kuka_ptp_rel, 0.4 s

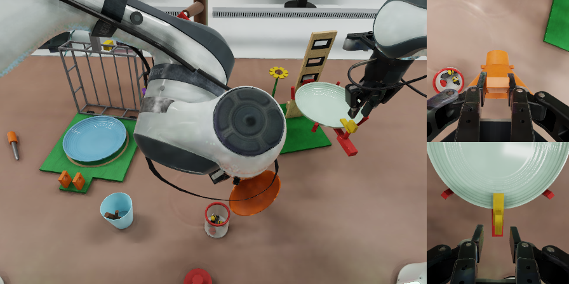R joints -16 -35 34 -148 20 117 -6, 359 -387 262, 0 -1 -100, 21 -98 1, 30. L joints -57 12 -23 -115 43 131 -136, 216 -78 234, 47 -11 -88, 42 -84 33, 24. Camera -134 6 728, 65 -4 -76, -2 -100 3

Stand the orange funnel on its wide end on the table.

R: GRIP(29.8)
L: PTP_REL {A1 -8.35, A2 10.38, A3 1.37, A4 10.73, A5 13.41, A6 -14.66, A7 -1.08}
L: GRIP(0.0)
